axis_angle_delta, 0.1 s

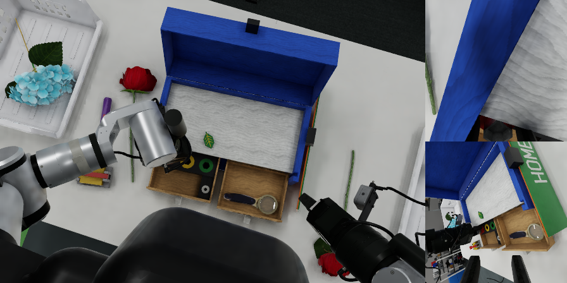R 261 -190 215, 43 63 -65, -24 -61 -75, 37. L 289 149 60, -1 -3 -100, 50 -86 2, 39. Camera 168 -9 1071, 19 6 -98, 30 -95 0

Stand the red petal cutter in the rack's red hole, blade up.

right position: 0.0 0.0 0.0; rotation: -0.66 -0.07 0.75 0.1; gripper: 3.8
left position: -0.2 0.0 -0.1; rotation: -0.44 -0.08 -0.90 0.2; gripper: 0.0
